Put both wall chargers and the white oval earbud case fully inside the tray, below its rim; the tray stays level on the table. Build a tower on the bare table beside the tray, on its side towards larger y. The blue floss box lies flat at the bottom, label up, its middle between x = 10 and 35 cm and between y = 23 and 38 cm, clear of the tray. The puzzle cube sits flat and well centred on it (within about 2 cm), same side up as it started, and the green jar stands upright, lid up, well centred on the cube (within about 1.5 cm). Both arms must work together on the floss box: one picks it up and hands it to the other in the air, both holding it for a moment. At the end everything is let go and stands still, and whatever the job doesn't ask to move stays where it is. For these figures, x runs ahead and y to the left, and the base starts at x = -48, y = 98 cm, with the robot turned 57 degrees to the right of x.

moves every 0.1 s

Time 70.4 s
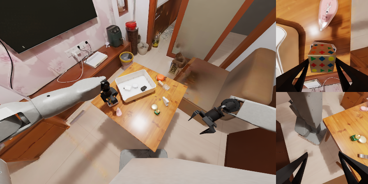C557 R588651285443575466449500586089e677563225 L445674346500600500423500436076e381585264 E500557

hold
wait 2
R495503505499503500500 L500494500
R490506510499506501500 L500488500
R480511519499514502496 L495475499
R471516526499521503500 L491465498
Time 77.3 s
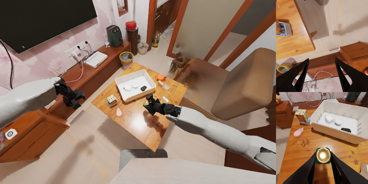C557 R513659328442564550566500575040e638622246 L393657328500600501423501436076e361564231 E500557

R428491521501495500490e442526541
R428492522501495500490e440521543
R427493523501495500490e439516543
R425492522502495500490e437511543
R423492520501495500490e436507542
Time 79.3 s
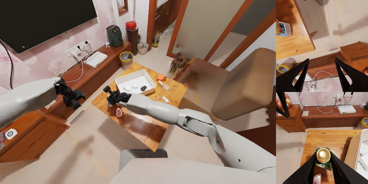C557 R444663344434563542554500584040e579628280 L393657328500600501423501436076e361564231 E500557

R502500503
R502500502
hold
hold
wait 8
R500500500500500500523
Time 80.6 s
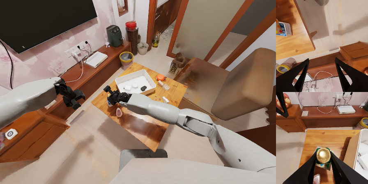C557 R444663345435563542554500584040e580628280 L393657328500600501423501436076e361564231 E500557

R500500500500500500523
R500500500500500500521
R500501500500500499505
hold
hold
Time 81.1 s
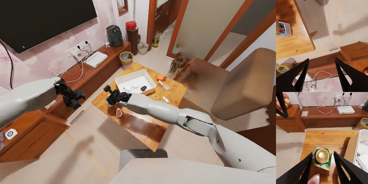C557 R444662345435563543555499584061e580628280 L393657328500600501423501436076e361564231 E500557

hold
R503497497
R506492495
R517483490
R529478490
R547480491499500500512e549492498
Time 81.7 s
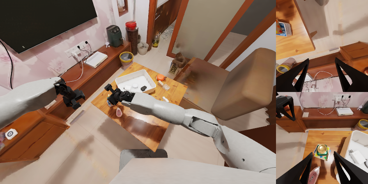C557 R451653342434562543554499584063e588627279 L393657328500600501423501436076e361564231 E500557

R560487493499500500512e561487496
R569491499500501499517
R572492502500501499511e567482489
R563495501499500499512e558481490
R554495500500500500507e550481490
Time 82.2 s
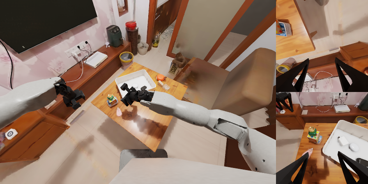C557 R478650340435563542554500584086e612621276 L393657328500600501423501436076e361564231 E500557

R538496502501501500506
R524498501
R508499499
R500498497e504496502
Re502496503
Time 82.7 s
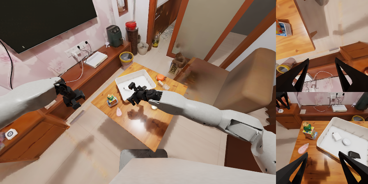C557 R487649342435563543555499584088e622617274 L393657328500600501423501436076e361564231 E500557

R499497501
hold
R499501498
hold
hold
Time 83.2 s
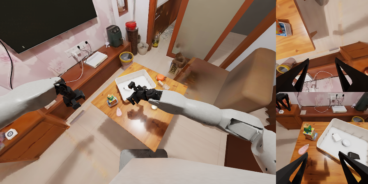C557 R487648342435562543555499584088e622616275 L393657328500600501423501436076e361564231 E500557

hold
hold
hold
hold
hold
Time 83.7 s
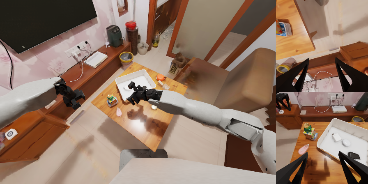C557 R487648342435562543555499584088e622616275 L393657328500600501423501436076e361564231 E500557

hold
hold
hold
hold
hold
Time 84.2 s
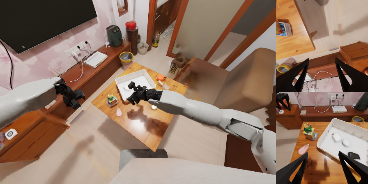C557 R487648342435562543555499584089e622616275 L393657328500600501423501436076e361564231 E500557

hold
hold
hold
hold
hold
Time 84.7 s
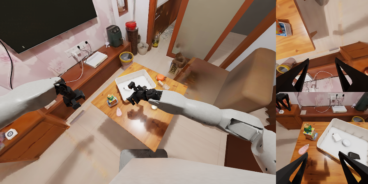C557 R487648342435562543555499584089e622616275 L393657328500600501423501436076e361564231 E500557

done
